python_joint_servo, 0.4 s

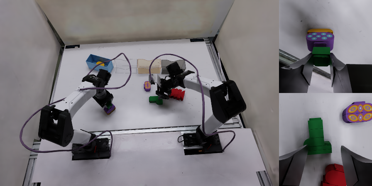R joints 24 91 53 -25 -34 -52, 277 -100 73, 10 66 -75, 99 -10 5, 64. L joints -23 80 54 -57 -9 -65, 218 210 95, 19 10 -98, 68 -73 6, 31. Camera -191 27 936, 48 -1 -88, -5 -100 -2
right.servo_j([0.422, 1.596, 0.923, -0.441, -0.590, -0.902])
right.gripper.move(0.064)
left.servo_j([-0.393, 1.395, 0.945, -0.989, -0.160, -1.137])
left.gripper.move(0.031)

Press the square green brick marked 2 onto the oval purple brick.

right.servo_j([0.243, 1.504, 0.927, -0.554, -0.556, -0.987])
right.gripper.move(0.085)
left.servo_j([-0.381, 1.389, 0.940, -0.982, -0.158, -1.128])
left.gripper.move(0.016)
